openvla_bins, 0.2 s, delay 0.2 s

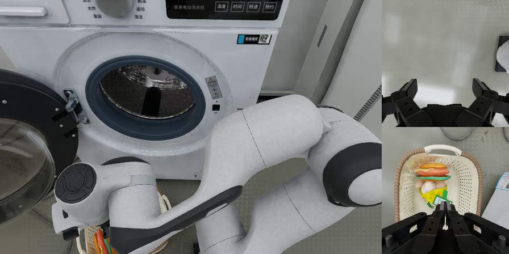R -238 262 672, -14 51 85, -40 -81 43, 2. L -144 721 227, 2 62 78, 98 -16 10, 85. Camera 953, 0 -63 -78

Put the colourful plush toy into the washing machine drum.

126 137 144 109 133 124 208 128 128 128 128 128 128 255
